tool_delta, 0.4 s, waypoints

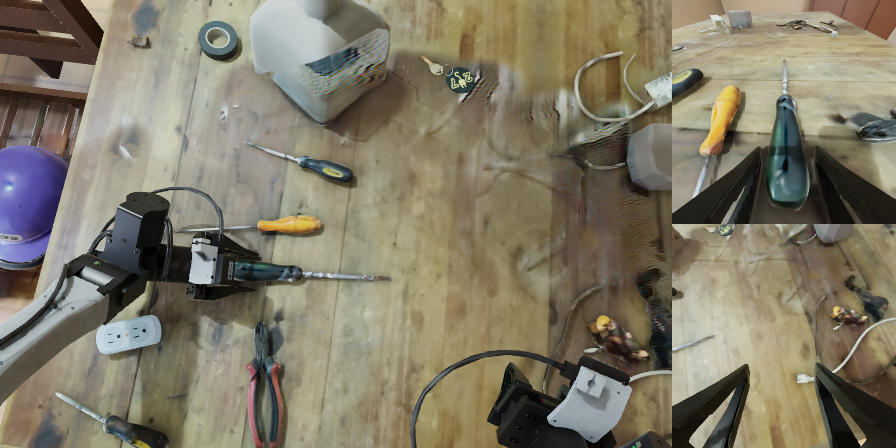R 272 571 -79, 22 80 56, 93 0 -37, 67. L -115 730 76, 89 45 -4, -4 0 -100, 55. Camera 744, 4 98 21, 100 -4 0

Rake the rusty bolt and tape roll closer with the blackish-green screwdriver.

R499500500500499500501 L500500500501500502445
